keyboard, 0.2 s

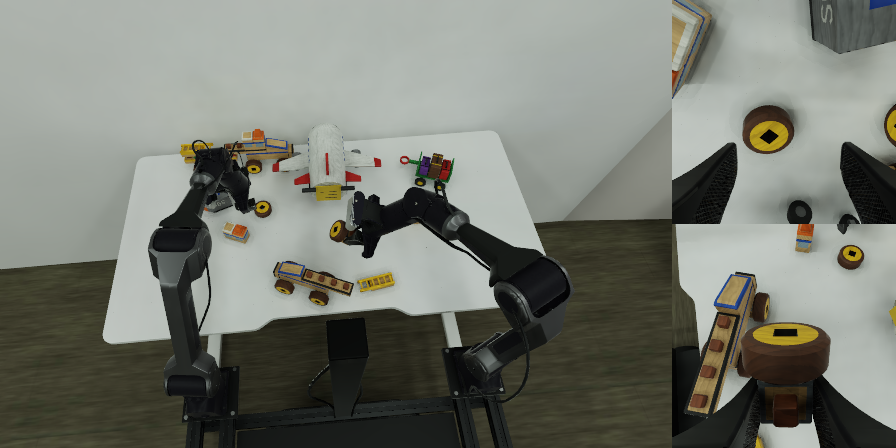R 26 818 441, -62 78 12, 15 -3 99, 31. L -254 926 624, 15 97 22, -28 -17 94, 69. Camera 1007, -1 87 50, 100 1 0

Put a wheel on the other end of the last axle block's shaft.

R> x31
